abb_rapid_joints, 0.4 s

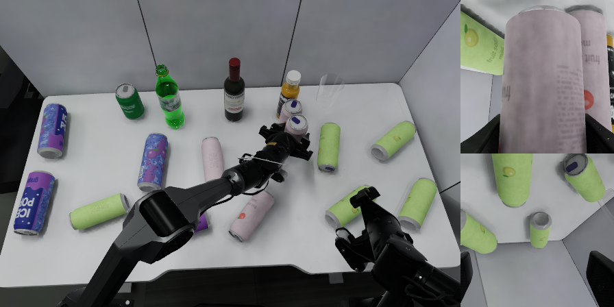R joints 48 48 -29 -46 67 -58, 198 -303 201, 62 -29 -73, 72 56 40, 88. L joints -53 136 -103 -84 -14 -103, 445 -171 122, 71 -52 -47, 59 81 -1, 57. Camera -3 11 870, 46 -1 -89, -2 -100 0
T_ROB_R: MoveAbsJ [48.3,48.2,-28.7,-46.0,67.0,-58.4], vmax, fine, tool0;
T_ROB_R: g_MoveTo 87.9;
T_ROB_L: MoveAbsJ [-52.6,136.1,-103.4,-83.5,-14.3,-103.5], vmax, fine, tool0;
T_ROB_L: g_MoveTo 56.9;

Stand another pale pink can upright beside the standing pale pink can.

T_ROB_R: g_MoveTo 88.3;
T_ROB_L: MoveAbsJ [-52.5,140.9,-106.3,-83.5,-14.5,-103.6], vmax, fine, tool0;
T_ROB_L: g_MoveTo 41.5;
